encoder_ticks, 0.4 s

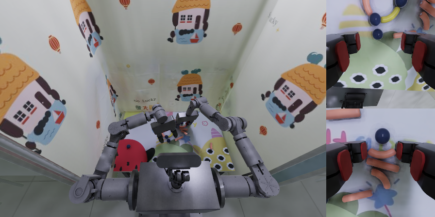R joints 6 102 109 26 -21 57 12, 617 -148 21, 25 4 -97, 14 -99 0, 75. L joints -14 105 2 -54 -105 82 -86, 447 -2 86, 6 -20 -98, 23 -95 21, 106. Camera -124 56 1162, 65 -1 -76, -2 -100 0
2117,3203,3283,2345,1810,2694,2183,75,1890,3241,2068,1436,854,2982,1074,106

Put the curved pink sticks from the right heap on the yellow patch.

2117,3203,3282,2345,1808,2694,2185,43,1890,3241,2068,1436,854,2982,1074,106
